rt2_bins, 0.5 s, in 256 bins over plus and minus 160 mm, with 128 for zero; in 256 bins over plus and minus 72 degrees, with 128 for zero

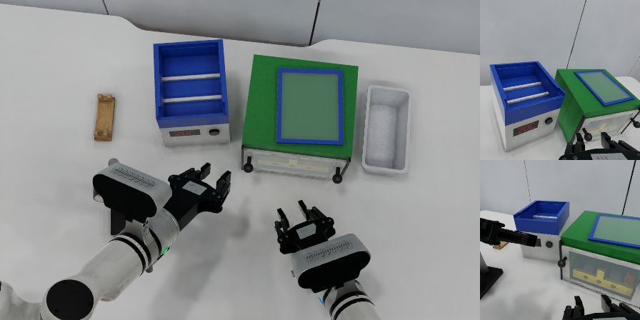R 344 -54 94, 73 40 -56, 48 -88 -1, 29. L 375 75 148, 73 -40 -56, -32 -92 24, 29. Camera 115 3 1025, 31 4 -95, 12 -99 0

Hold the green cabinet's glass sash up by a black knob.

0 128 130 128 128 128 129 133 124 118 109 118 126 129 134
